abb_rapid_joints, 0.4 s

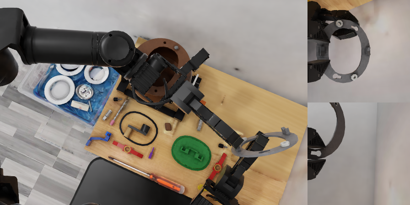R joints 34 -9 20 -123 -83 -37 35, 383 -225 200, 86 -11 50, 47 -17 -86, 23. L joints 89 141 81 -102 154 38 -11, 337 -146 267, -27 -95 -18, -22 -12 97, 35. Camera 211 -4 884, 21 9 -97, 42 -91 0
T_ROB_R: MoveAbsJ [34.0,-9.1,20.2,-123.2,-83.1,-37.3,34.8], vmax, fine, tool0;
T_ROB_R: g_MoveTo 23.1;
T_ROB_L: MoveAbsJ [89.2,141.4,81.4,-101.5,153.6,37.9,-10.7], vmax, fine, tool0;
T_ROB_L: g_MoveTo 35.3;

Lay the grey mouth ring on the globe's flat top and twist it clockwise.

T_ROB_R: g_MoveTo 0.0;
T_ROB_L: MoveAbsJ [89.6,142.5,81.3,-101.7,153.8,36.8,-10.3], vmax, fine, tool0;
T_ROB_L: g_MoveTo 35.9;
